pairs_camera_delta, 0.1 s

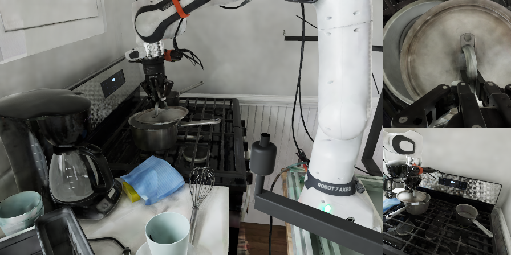R -113 -84 1004, 11 93 35, 85 9 -52, 13. Camera 543, 0 -91 -42

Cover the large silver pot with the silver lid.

position x=-6 y=-2 z=+7 rotation rx=-0.2 ry=+0.1 rz=+0.0 grip=-13
